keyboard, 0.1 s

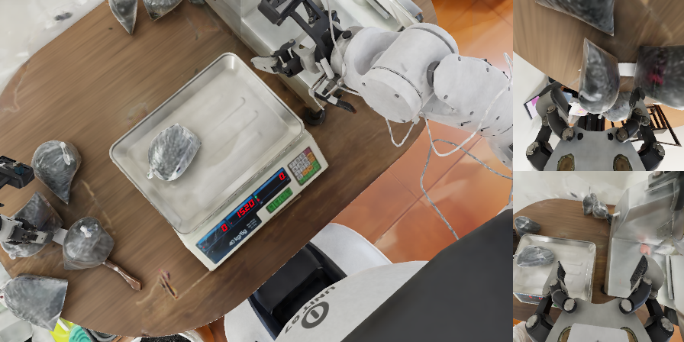R 33 578 334, -62 56 55, 64 -3 77, 120. L -474 801 32, 0 100 1, 94 0 -35, 111. Camera 875, 0 98 18, 100 0 0

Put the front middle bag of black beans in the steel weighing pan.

L> f4
